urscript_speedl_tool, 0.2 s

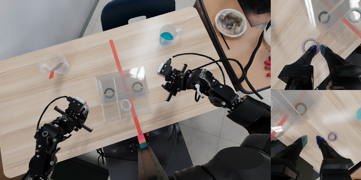R 128 636 168, -38 90 20, 49 2 87, 24. L -211 645 50, 25 86 45, 85 2 -52, 11. Camera 768, 0 98 21, 100 0 0

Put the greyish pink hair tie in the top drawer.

speedl(in_tool([-0.043, 0.070, 0.021, -0.11, -0.02, 0.17]), a=5) # right
rq_move(187) # right
speedl(in_tool([0.011, 0.055, -0.001, -0.12, -0.01, 0.22]), a=5) # left
rq_move(255) # left
